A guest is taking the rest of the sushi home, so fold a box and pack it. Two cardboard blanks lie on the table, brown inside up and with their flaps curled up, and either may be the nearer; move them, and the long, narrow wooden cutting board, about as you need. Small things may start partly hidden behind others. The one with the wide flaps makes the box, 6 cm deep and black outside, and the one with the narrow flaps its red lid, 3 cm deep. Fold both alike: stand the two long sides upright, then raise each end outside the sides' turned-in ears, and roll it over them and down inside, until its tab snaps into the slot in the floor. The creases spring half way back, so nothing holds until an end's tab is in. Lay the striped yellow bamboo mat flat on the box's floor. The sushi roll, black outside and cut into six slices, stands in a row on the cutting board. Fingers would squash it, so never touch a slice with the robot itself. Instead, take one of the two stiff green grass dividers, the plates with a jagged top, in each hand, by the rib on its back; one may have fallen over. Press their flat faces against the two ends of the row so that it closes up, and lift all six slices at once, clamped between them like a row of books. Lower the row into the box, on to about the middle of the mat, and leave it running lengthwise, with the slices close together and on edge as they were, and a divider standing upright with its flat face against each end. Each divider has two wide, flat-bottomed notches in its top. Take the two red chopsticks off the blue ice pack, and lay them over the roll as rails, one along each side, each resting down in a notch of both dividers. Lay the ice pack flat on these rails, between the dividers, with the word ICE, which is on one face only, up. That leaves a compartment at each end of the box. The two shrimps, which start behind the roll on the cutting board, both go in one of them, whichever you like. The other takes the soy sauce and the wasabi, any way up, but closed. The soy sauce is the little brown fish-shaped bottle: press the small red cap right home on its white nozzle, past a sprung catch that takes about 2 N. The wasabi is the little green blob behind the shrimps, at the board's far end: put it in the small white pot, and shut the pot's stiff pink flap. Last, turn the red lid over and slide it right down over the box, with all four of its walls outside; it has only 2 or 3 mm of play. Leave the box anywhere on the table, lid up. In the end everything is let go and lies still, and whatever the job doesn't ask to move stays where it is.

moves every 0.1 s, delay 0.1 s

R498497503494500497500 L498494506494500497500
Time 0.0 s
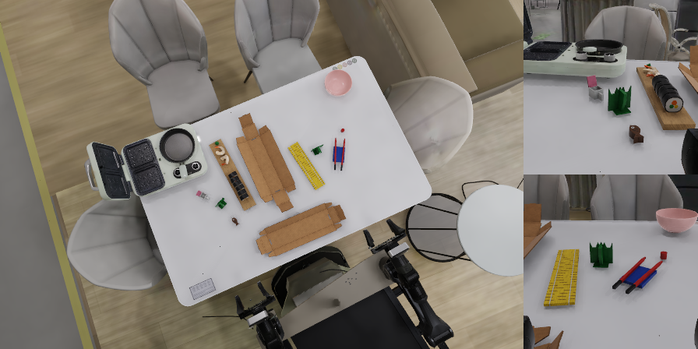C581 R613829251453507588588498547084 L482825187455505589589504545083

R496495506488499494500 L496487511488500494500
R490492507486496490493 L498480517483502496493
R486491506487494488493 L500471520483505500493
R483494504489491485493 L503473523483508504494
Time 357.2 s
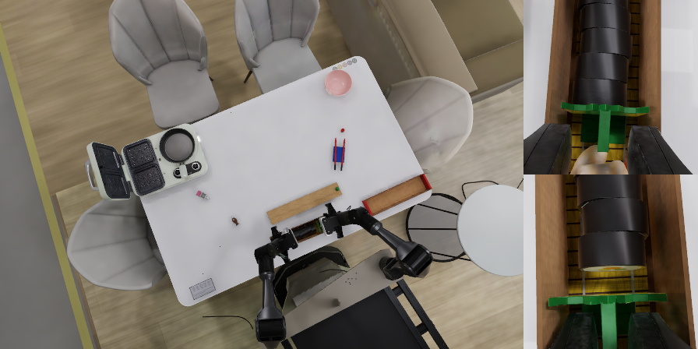C581 R562861250453587484465498594014 L524850235546587517536499407025

hold
hold
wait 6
R501500500500499500495
R501500500500499500495
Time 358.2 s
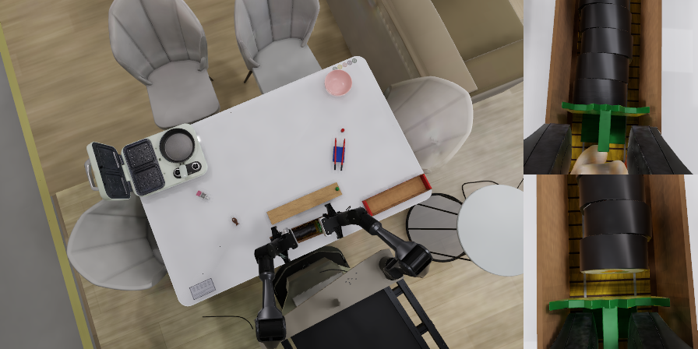C581 R562861250453587483464499593013 L524850235546587517536499407025

R500499500500500500493
R500499500500500500494
R500499500500500500495
R500499500500500500495
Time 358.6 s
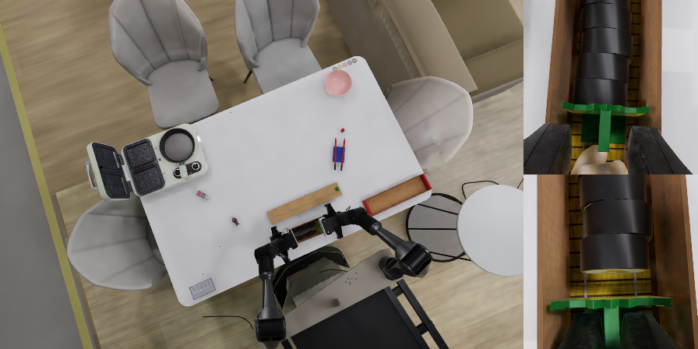C581 R562862250453587483464499593007 L524850235546587517536499407025

R500499500500500500495
R499499500500500500504
R497498500
R495498499
R494499499
R493499500
R493498501
R493499501
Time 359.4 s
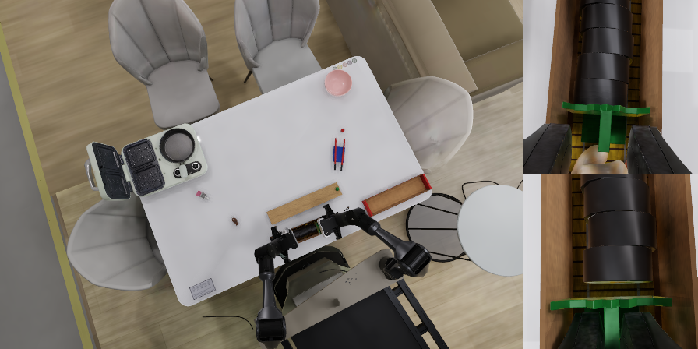C581 R560862249453587482463499593007 L524850235546587517536499407025

R493498501
R495499502
R497499503
R498499504
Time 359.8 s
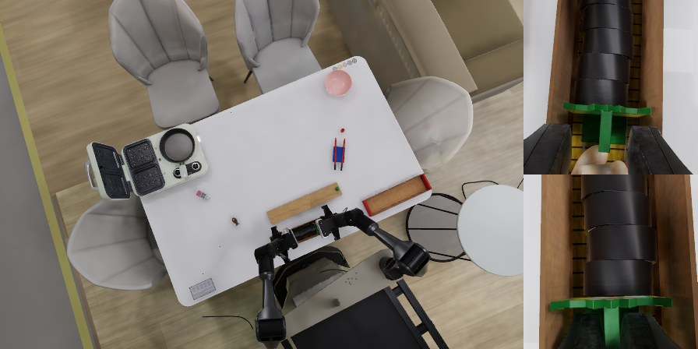C581 R559862248453587482463500593007 L524850235546587517536499407025

R498499504
R498498504
R498499504
R499499504
R499499504
R499498504
R499499504
R499499504
R499499504
R499499504
R499499504501501500490
R499499504
R499499503
R499499503
R499499503
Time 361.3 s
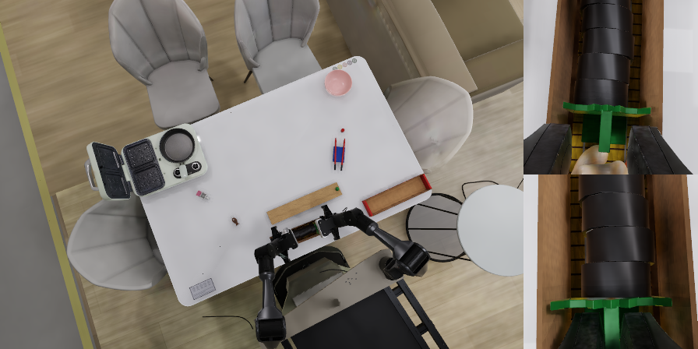C581 R559862248454587482464500593007 L524850235546587517536499407025

R499499503
R499499503
R499499502501500500514
R500499502501500501508
R500499502501500501505
R500499502
R500499502
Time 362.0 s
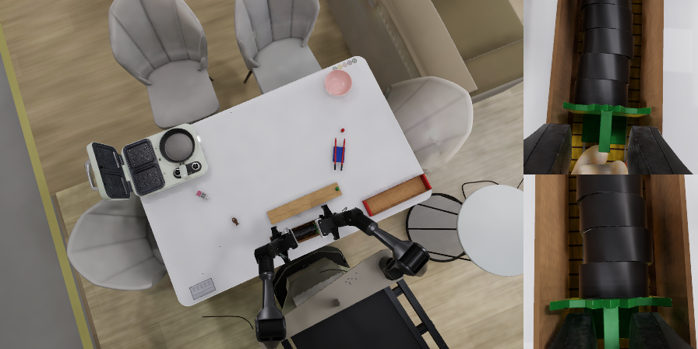C581 R559862248454587482464500593015 L524850235546587517536499407025

R500499502
R500499502
hold
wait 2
R501495500
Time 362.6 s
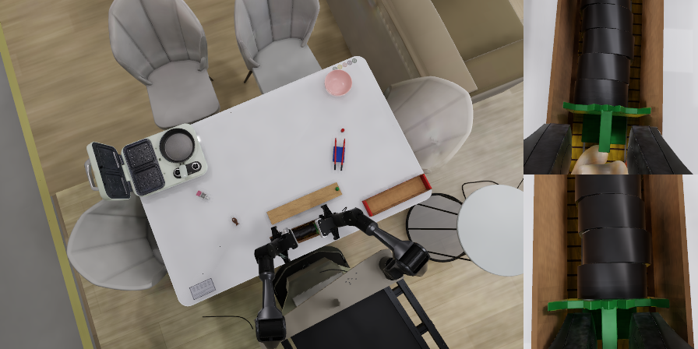C581 R558861249453587482463499593015 L524850235546587517536499407025

R503490501
R506483502
R508477502
R510471502499500499510
